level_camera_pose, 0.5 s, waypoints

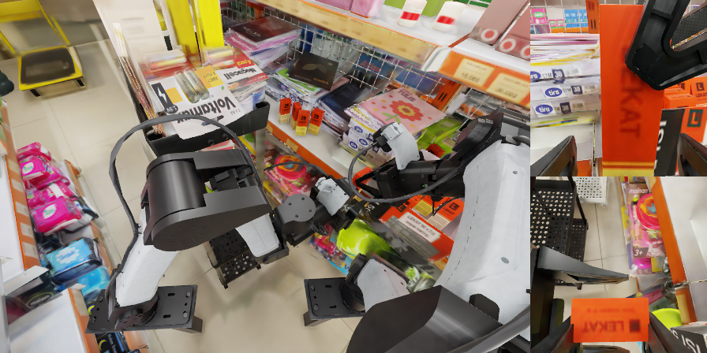R 228 351 281, -37 74 56, 84 0 55, 38. L 222 416 293, 84 -9 54, 54 1 -84, 65. Camera 546, 3 78 62, 100 -3 0
R557588320463574556584500555038 L555604323584491554554501416065

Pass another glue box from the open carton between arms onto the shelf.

R557588320462574556584502555033 L555604323584491554554501416047
